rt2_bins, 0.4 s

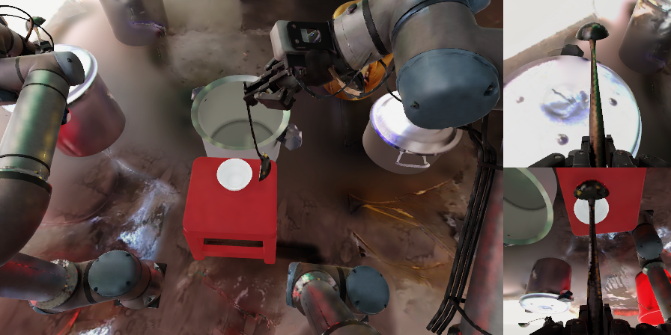R 252 -13 636, 9 73 -67, -99 12 0, 19. L 562 649 416, 57 24 -78, 53 -84 13, 19. Camera -109 -29 996, 50 2 -86, 6 -100 1

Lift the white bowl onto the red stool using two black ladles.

0 128 128 128 128 128 128 255 125 136 126 133 130 128 254
